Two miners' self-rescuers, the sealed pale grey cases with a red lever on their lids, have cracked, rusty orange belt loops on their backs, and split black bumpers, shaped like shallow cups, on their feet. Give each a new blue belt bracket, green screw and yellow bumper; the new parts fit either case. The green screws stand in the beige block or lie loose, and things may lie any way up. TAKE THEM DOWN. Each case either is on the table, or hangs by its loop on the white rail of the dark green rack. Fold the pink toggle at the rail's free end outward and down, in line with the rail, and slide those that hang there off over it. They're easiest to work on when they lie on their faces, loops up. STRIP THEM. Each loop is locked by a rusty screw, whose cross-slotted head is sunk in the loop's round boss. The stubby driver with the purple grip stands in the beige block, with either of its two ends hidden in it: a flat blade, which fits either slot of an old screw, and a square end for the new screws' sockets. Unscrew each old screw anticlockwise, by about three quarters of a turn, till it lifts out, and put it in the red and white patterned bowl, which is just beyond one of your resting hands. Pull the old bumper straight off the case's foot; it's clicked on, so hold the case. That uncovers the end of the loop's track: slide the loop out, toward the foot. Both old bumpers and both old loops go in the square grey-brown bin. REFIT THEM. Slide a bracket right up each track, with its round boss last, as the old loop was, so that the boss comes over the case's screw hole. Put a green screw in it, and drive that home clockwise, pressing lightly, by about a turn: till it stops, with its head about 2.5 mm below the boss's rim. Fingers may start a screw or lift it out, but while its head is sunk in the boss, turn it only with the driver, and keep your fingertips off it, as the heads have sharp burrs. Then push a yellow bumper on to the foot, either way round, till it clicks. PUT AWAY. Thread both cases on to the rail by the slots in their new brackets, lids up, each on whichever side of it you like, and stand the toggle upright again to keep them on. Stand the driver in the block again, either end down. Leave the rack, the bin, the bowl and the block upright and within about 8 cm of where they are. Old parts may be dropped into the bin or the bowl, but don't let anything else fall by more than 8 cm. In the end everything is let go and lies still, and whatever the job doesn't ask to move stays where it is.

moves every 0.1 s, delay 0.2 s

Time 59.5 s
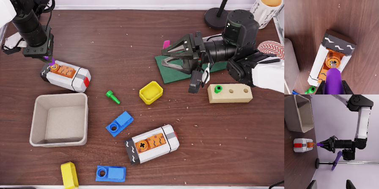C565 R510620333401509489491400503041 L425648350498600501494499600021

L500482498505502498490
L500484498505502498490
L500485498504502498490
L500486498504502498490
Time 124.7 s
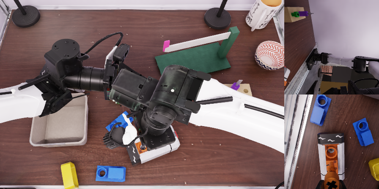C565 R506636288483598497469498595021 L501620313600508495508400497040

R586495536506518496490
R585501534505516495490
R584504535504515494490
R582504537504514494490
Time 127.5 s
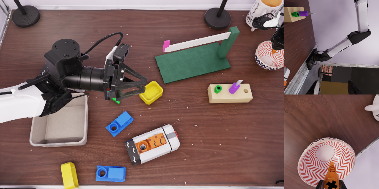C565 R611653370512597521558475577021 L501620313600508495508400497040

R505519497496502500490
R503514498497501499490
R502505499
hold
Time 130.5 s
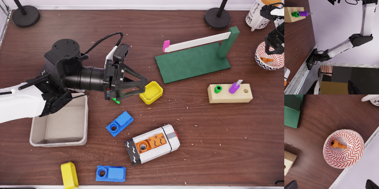C565 R599637358501598518587490549094 L501620313600508495508400497040

R424484442486555532500
R424494446482553531500
R425501449480553530500
R426510453478551529500
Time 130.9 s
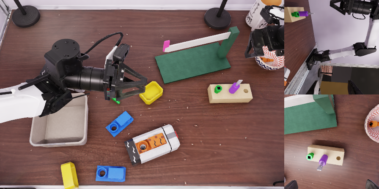C565 R577630341482597514598518502094 L501620313600508495508400497040

R426517457477550527500
R427526458473549524500
R427532459470547522500
R428537457467545518500
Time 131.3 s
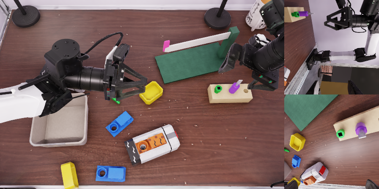C565 R556636323466594504583532455094 L501620313600508495508400497040

R429539456464542515500
R436535458466536511500
R443533461468530507500
R461528470476519503500
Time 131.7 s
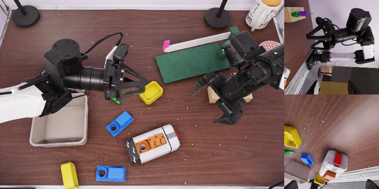C565 R537650307455589489556519420094 L501620313600508495508400497040

R475526476482510500500
R487516486488505500500
R492509492492503501500
R495506495494501501500
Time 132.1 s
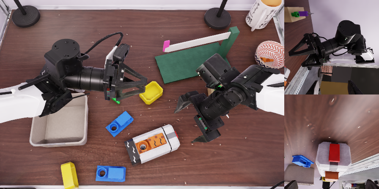C565 R529657299452586481544505410094 L501620313600508495508400497040

R496506494495500500500
R497507494495500500500
R497507494495499500500
R498506495496499500500
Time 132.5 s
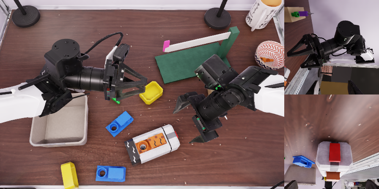C565 R528657299451585481542504409094 L501620313600508495508400497040

R499504496
R499501497
hold
hold
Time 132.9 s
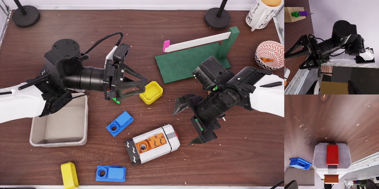C565 R527658298451585478542501409094 L501620313600508495508400497040

hold
hold
R498502502501501501500
R494504504
R489510503502502502500
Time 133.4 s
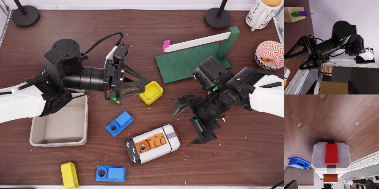C565 R527658297451584478543501410094 L501620313600508495508400497040

R484515503502502502500
R482521500
R481524499
R484523499502501501500
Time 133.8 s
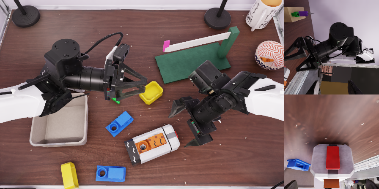C565 R524662296450584478542501409094 L501620313600508495508400497040

R487520499502501500500
R492514501502501500500
R496509501501501499500
R498505503
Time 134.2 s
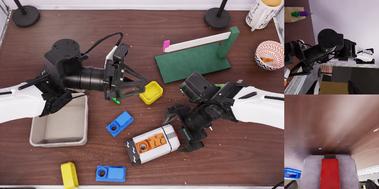C565 R520669294451584476543500410094 L501620313600508495508400497040

R499503504
R500502504
R500501504
R500501504
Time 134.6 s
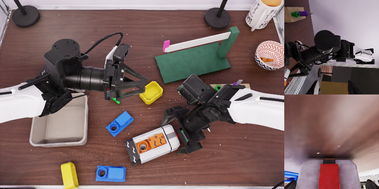C565 R520670293451584476543499410094 L501620313600508495508400497040

R500501504
R500501503
R500500503
hold
hold
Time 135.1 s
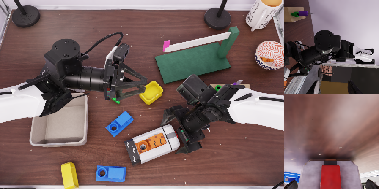C565 R520671294451584477542500409094 L501620313600508495508400497040

hold
R499499501500500500460
R499499501500500500460
R499499501500500500460
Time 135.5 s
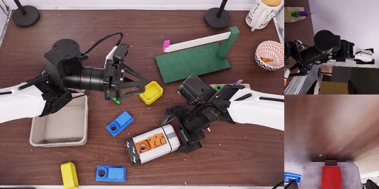C565 R520671294451584477542500409079 L501620313600508495508400497040

R499499500500500500460
R499499500500500500460
R499499500500500500460
hold
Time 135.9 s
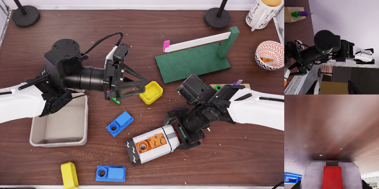C565 R520671294451584477542500409075 L501620313600508495508400497040

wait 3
R504494496498499498490 L499500497502498507540
R509489491496499496490 L498499494503496513540
R519468485494500495490 L498485485514494519539
R527448480493500495490 L498465475527495522516
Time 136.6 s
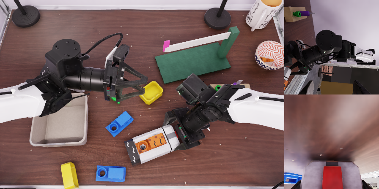C565 R520671294453585477542499409075 L501623314599514496514401500079

R532423478496499498490 L499467461541499526510
R529403480499498504490 L497484455549502532500
R531414494506500511490 L496505454552506537500
R538437502509502514490 L495516456553509541500
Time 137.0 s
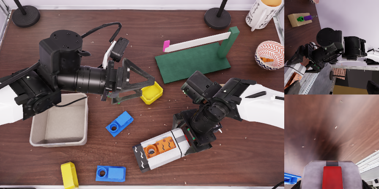C565 R528657289461588473541491409075 L502608303595530505530409470093

R534488504508503513490 L498516462552511538500
R522528504506501511490 L500511465551513532500
R510554497503498509490 L505519472545513524500
R502558499503497509490 L510527477539512519500
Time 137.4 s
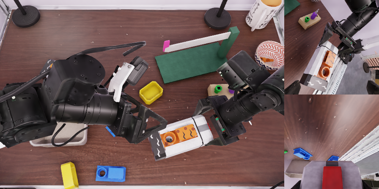C565 R540647292453587484535502406075 L505611287582555514547447430093

R498544502503497510490 L513546485531510513500
R498533505503498510490 L514564488525508509500
R497519506503498510490 L511583491520506508500
R498512504502498510490 L512585492517506506500
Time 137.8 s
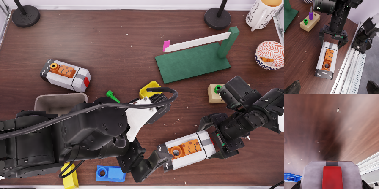C565 R545666288457588481535497407075 L508621278575562521542478412093

R497507501501497509490 L511576493515505504500
R498507498500498508490 L509568493513505503500
R500505497499498506490 L504551493509504503500
R502505496498499504490 L501537493506504503500
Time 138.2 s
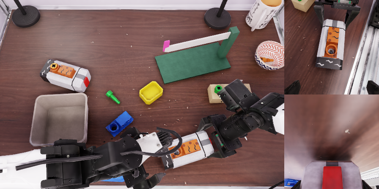C565 R545670290454587482536500407075 L507651275567570523539493408093

R502504496499499503490 L502517496505503501500
R502503496499499503490 L503507498504502499500
R502503496 L503504498504502499500
R502503496 L501505498503502500500
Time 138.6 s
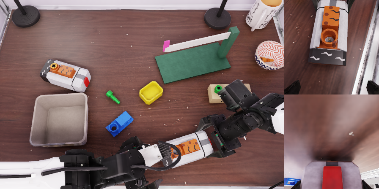C565 R545670290452586481536500407075 L507659274566571524538496407093

R502503496 L500506497503502501500
R502502496 L499507497503501501500
R502502496 L499506498
R501501496 L499504499
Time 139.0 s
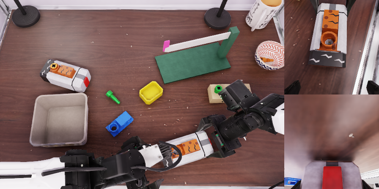C565 R545671290451585481536500407075 L508659273567570525537498407093

R501500496
R501500496
R501500496
R501500497
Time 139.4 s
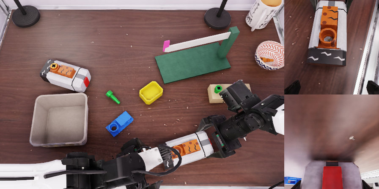C565 R545671290450584481536501407075 L508660273566570526536499407093

R501500498
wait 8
L503501502500503499500
L505501505500505499500
L509505511501506498500
L512509516501507498500
L517514519501505498500
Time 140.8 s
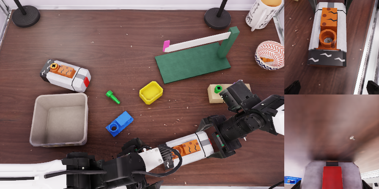C565 R545671289450584481537501407075 L508661273567570524534500406093

L521515517500503498500
L525511512500502497500
L527505510500501495500
L523498509500501495500
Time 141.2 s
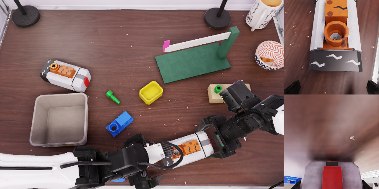C565 R545671289450584481537501407075 L510670278564573523532502405093

L519495507500501495500
L515492506500501495500
L513490505500501495500
L511490505500501496500
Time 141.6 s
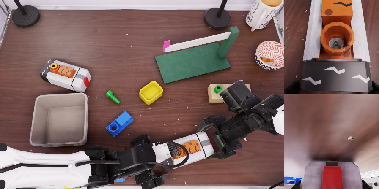C565 R545671289450584481537501407075 L513672279565573523532502405093

L510491505500501496500
L510491505500501496500
L510491505500501496500
L509492504500501497500
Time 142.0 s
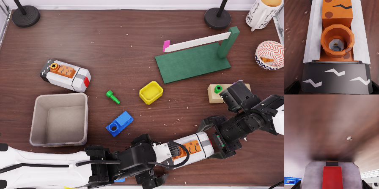C565 R545671289450584481537501407075 L513672279565572523532501405093

L506495504
L503498502
hold
hold
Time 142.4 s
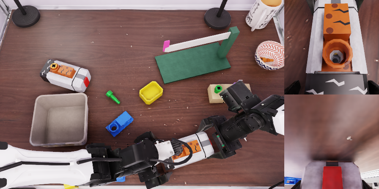C565 R545671289450584481537501407075 L516670280568570523531501405093

hold
hold
L499500500500500500460
L499501500500500500460
L499501500500500500460
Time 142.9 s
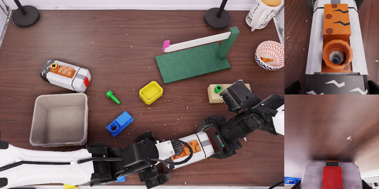C565 R545671289450584481537501407075 L516670280568570522531501405080

L499501501500499500460
L498501502500499501460
L498500502500499500460
L498500502
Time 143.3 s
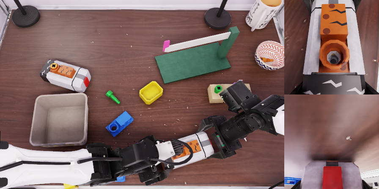C565 R545671289450584481536500407075 L516670279568570521530500405073

L499501501
L499501501
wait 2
R502500500 L497500500
R504500500500498500490 L496500500
R509500501 L491501497500499499490
R513500501 L485501493
R515500502 L478503491
R515501503500500499490 L469506489500500503490
R512501503 L463508489499499506490
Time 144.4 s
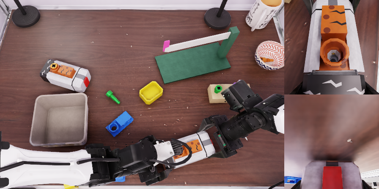C565 R546671290448583480538501407075 L517669280572565522530499405073

R509503504501502496490 L459512488498499509490
R498501501 L468506490498499507490
R488500500 L475501491498499505490
R488500499501501499490 L481500492498500504490
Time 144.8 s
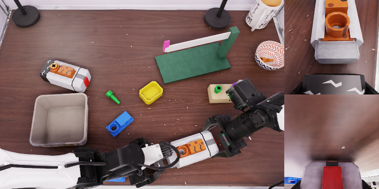C565 R549671290449584480537500407075 L509670278570567522530500405073

R487500497 L485500492499500503490
R490500500 L489500493499500503490
R493500502 L490500494
R495500503 L491500494
